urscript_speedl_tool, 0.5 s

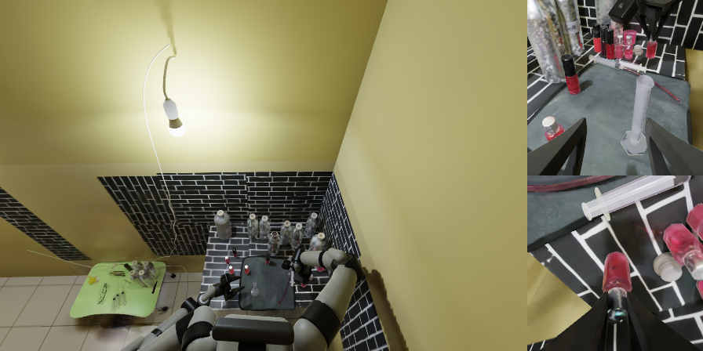R 218 1194 414, 18 98 -11, 46 1 89, 15. L -101 1150 386, 90 25 37, 38 0 -93, 47. Camera 1279, 1 72 70, 100 -1 0

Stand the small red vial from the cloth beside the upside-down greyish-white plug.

speedl(in_tool([0.003, 0.003, 0.034, -0.01, 0.00, 0.00]), a=5) # right
rq_move(231) # right
speedl(in_tool([-0.004, 0.038, 0.009, -0.06, 0.01, 0.01]), a=5) # left
rq_move(119) # left
